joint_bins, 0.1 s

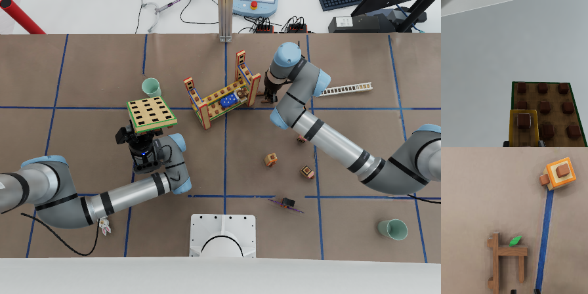R joints 48 -46 76 -82 121 137, 622 -186 87, 1 5 -100, -99 -12 -1, 21. L joints -26 -130 -72 -275 -72 87, 369 226 451, 11 -26 96, 32 -90 -28, 32. Camera 143 -10 1103, 24 2 -97, 1 -100 -2

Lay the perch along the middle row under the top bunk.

128 128 127 130 128 128 61 128 128 128 128 128 128 0
